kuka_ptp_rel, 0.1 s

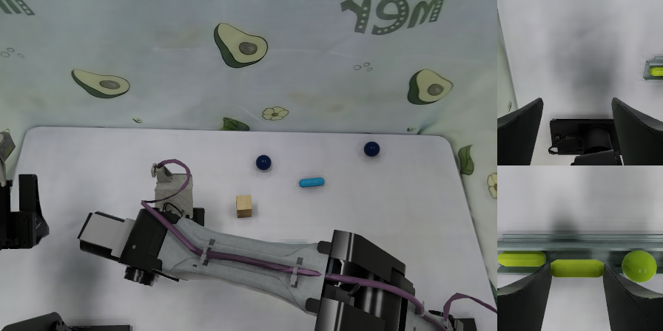R joints 73 130 109 -62 21 73, 161 119 46, 37 0 -93, -1 -100 0, 51. L joints 14 55 56 -67 6 13, 179 347 168, 42 0 -91, 0 -100 0, 70. Camera 42 2 729, 39 -2 -92, -2 -100 1

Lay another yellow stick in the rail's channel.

R: PTP_REL {A1 0.02, A2 0.25, A3 -0.68, A4 0.91, A5 -0.01, A6 0.01}
R: GRIP(10.5)
L: GRIP(70.1)
